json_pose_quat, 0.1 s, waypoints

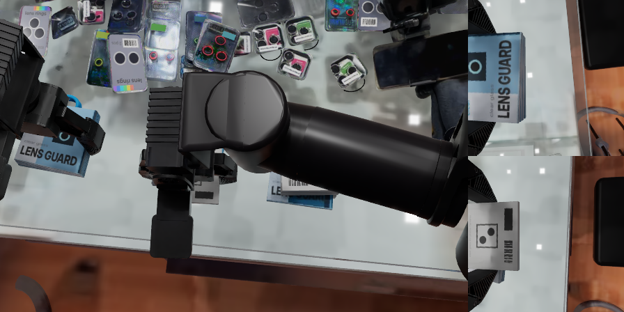R 374 104 11, 10 0 -99, -4 100 0, 84. L 399 298 39, 0 -1 -100, 11 99 -1, 94. Camera 167 23 792, 30 3 -95, 9 -100 0
{"right": {"position": [0.374, 0.104, 0.011], "rotation": [0.052, -0.018, 0.998, 0.000], "gripper": 0.084}, "left": {"position": [0.399, 0.298, 0.039], "rotation": [0.001, 0.056, 0.998, -0.003], "gripper": 0.094}}

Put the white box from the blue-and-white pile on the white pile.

{"right": {"position": [0.374, 0.105, 0.011], "rotation": [0.051, -0.017, 0.999, -0.001], "gripper": 0.077}, "left": {"position": [0.399, 0.298, 0.038], "rotation": [0.001, 0.051, 0.999, 0.000], "gripper": 0.091}}
